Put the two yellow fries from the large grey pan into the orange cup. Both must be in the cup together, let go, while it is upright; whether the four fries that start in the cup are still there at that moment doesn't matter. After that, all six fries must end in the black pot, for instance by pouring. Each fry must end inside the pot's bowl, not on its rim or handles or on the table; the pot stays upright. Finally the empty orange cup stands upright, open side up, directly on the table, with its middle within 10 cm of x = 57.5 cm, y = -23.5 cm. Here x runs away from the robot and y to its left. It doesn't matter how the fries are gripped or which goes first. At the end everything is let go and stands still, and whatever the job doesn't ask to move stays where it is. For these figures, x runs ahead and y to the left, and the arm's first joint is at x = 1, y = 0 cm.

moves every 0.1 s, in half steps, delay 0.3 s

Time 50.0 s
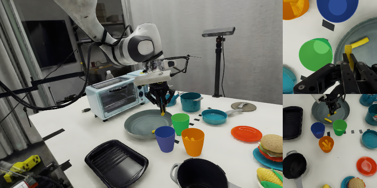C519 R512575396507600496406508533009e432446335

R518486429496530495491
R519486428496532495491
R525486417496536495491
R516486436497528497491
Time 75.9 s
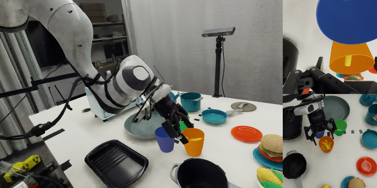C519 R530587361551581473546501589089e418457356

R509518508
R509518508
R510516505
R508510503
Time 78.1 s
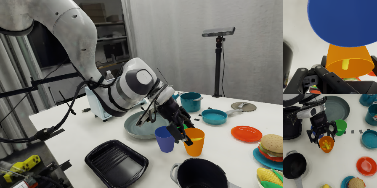C519 R533589362552582475544500590077e420460357

R497444497
R497398497
R495364494497500503490
R489352481484492512490
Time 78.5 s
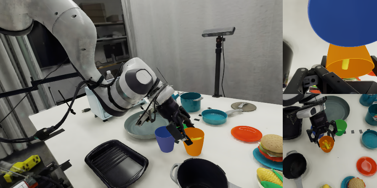C519 R533588362552581475544500590077e419459356

R481354469473484521490
R474380443466478527490
R474402422461474529490
R475436405461474529490
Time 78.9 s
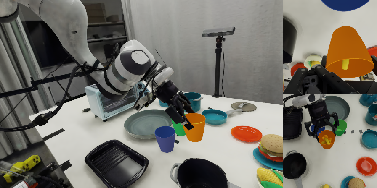C519 R534571361552581472543504590077e415449351

R474462398461474526490
R480480416470478521490
R481490418470478518490
R484494415469478519490
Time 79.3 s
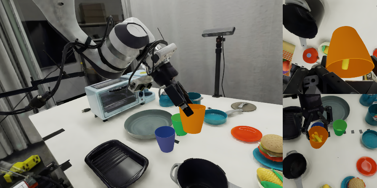C519 R530558351544581462531526591077e412439340

R490492424472482517490
R491494420470480518490
R493496416469480516490
R497496423472482514490
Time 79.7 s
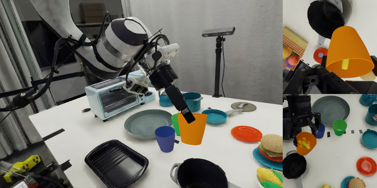C519 R526558338539580454518542589077e412436336

R496502419472480517490
R496506413469478519490
R499504423472482517490
R502506426472482514490
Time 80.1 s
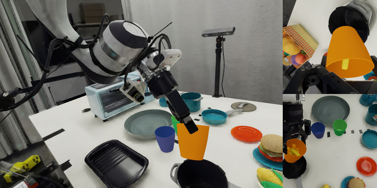C519 R523560327537576446506556583077e413435335

R506508434474484512490
R510508438474484510490
R512508444475486508490
R517504456480488504490
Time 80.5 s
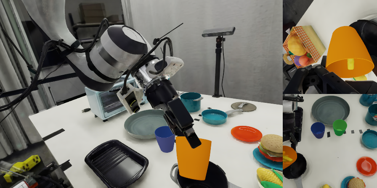C519 R520562317534573440493565576077e414435334

R521502463483490502490
R522502467486490502490
R522502470486492502490
R523502472487492501490
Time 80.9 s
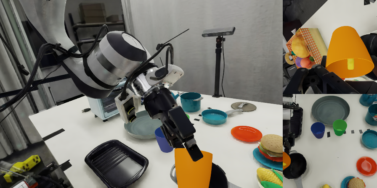C519 R518565310533569436485571569077e414436335

R524502473487492501490
R524504473487490501490
R524502476489492499490
R525502483492492499490
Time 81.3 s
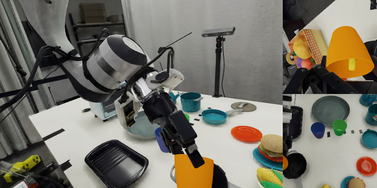C519 R517566307533567434482573566077e415437337

R526498488493494498490
R527498492495494497490
R527496492497494497490
R529496493497494497490
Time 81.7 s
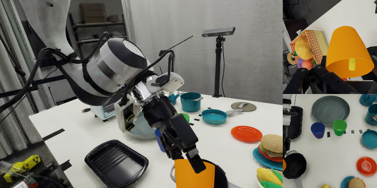C519 R516567304533566432480575563077e415438338

R527496495
R521496497
R517496501
R508498503
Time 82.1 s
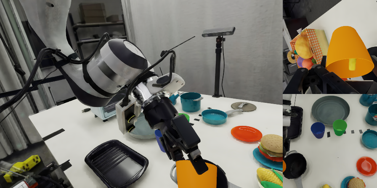C519 R518567304534565432478576562077e416439338

R503500503
hold
hold
R497500503
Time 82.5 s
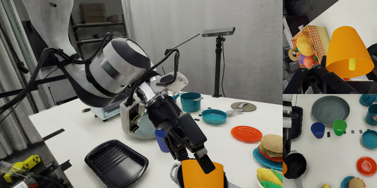C519 R520566303535564432479576561077e417440339

R497500503
R497500503
R497500503
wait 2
R500498503491498505490
R501498504481494509490
R505496503469486516490
R510494502460480521490
R514494501454476527490
R517494501453476528490
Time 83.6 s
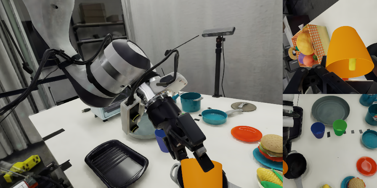C519 R520566304535563431476578558077e417441340

R518494503450474528490
R520494504450474528490
R518494503448474529490
R517492504448476529490
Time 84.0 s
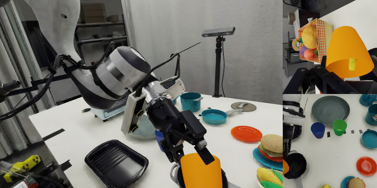C519 R521566306537553424461583539077e417445345

R517492507448476529490
R516492510450476528490
R515492511450474528490
R514490509450474528490
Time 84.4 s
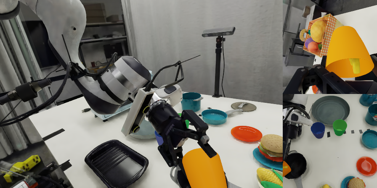C519 R522566307541541419446583514077e418450351

R512490511450476528490
R511492512450476528490
R509494513450476528490
R508494512450476528490
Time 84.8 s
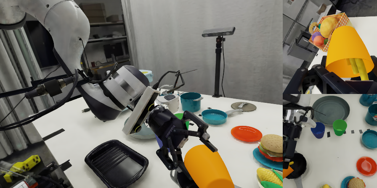C519 R524566309548529417435575489077e417456355

R508496512449476526490
R506496510449476526490
R506496510454478524490
R504494507457480521490
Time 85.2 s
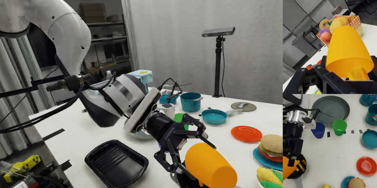C519 R525567311555519419428560465077e416461359

R501490504469488514490
R497488500480494507490
R495488497487498503490
R496488495491500502490
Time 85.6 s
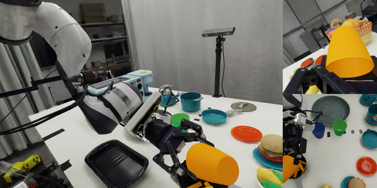C519 R526568314563510423428543446077e415465363

R495488494493502501490
R495488494493502501490
R495490494
R495494497
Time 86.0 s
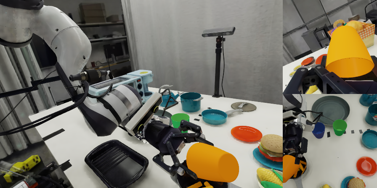C519 R527568314565508424428539442077e414467363

R496496498
R496498498
R496500498
R497500497
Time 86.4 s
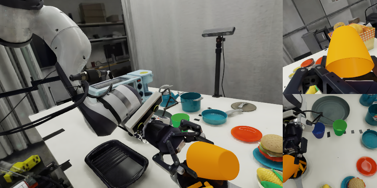C519 R527567314565506424428537442077e414467363

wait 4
R500498503508506493490
R500494506512510489490
R502490514523516480490
R507486523532520472490
R508484527536524466490
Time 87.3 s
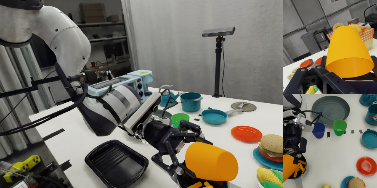C519 R526567313563506423427538443077e414466364

R509484529539524466490
R511486528541526464490
R512490526541526464490
R512492526542528463490
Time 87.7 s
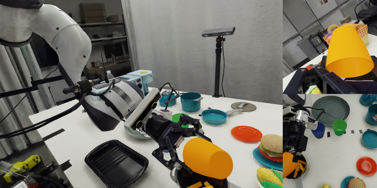C519 R525565316556509418427552456077e414466363

R512494526542528463490
R511494528542528463490
R509496529541528464490
R509496529541528464490
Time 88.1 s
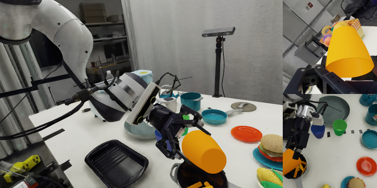C519 R525563319548515413433570476077e415465362

R511498530541530464490
R509498532541530464490
R509498532541530464490
R509500532542528463490
